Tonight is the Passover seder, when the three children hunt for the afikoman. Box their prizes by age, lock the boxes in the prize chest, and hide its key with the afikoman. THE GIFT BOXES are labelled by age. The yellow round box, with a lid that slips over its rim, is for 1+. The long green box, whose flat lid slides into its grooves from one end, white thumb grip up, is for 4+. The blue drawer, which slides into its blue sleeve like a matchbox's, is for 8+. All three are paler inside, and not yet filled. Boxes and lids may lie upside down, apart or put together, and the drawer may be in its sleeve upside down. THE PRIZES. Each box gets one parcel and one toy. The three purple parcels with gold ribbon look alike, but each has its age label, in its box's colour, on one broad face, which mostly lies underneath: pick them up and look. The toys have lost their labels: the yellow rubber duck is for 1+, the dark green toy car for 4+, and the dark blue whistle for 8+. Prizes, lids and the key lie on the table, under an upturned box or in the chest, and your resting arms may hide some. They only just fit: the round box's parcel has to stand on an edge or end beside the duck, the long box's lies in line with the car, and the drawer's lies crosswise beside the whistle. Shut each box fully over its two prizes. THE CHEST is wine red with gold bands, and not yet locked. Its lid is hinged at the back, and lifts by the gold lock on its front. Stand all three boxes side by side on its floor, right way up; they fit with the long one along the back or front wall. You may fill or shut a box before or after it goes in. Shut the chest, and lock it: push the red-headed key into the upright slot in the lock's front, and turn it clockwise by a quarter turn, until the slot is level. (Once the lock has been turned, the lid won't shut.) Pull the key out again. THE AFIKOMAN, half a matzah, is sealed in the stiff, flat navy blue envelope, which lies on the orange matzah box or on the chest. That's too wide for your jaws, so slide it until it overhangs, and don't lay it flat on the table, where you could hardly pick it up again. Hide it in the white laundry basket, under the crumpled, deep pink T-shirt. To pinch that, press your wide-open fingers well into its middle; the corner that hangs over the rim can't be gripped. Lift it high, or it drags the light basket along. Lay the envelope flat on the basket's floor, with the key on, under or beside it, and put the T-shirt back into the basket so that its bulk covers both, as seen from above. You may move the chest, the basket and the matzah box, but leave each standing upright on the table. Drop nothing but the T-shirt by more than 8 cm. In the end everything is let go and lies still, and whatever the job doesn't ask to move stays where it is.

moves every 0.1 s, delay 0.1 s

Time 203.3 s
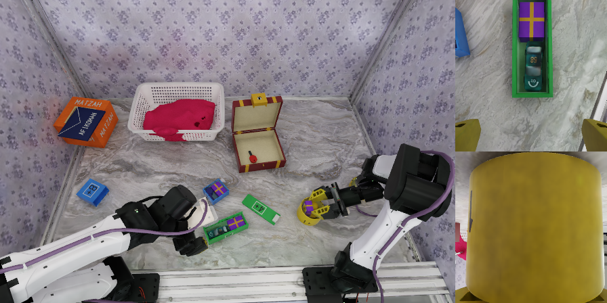C555 R571697335412548493507500400033 L486691313546587520540500408073

hold
hold
R500499500499500501514
R500499500499500501509
R500499500500500500505
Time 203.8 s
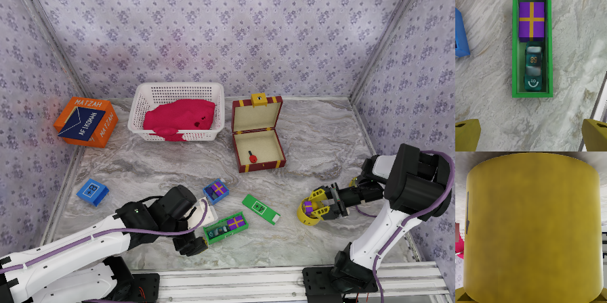C555 R571697335412547493507499400036 L486691313546587520540500408073

R500498500
R500498500
R500498500
R500498500
R509488496499498501500
R517479492497497502500
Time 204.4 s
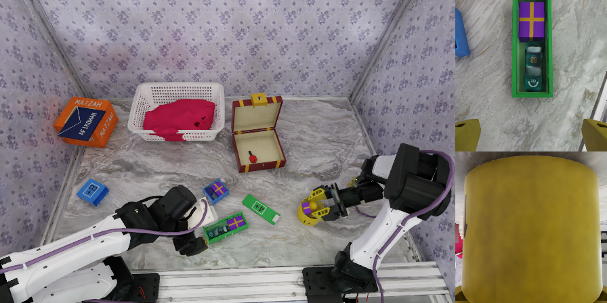C555 R570698335412547493508498400042 L486691313546587520540500408073

R530468494498497502500
R537463497499497502500
R535467500500498501500
R530473501500498501500
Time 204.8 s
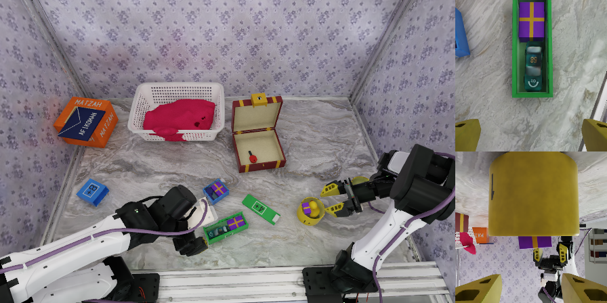C555 R580690337413548495506500400042 L486691313546587520540500408073

R515481495497498503500
R504484491494497505500
R496486487492497507500
R495486488492498507500
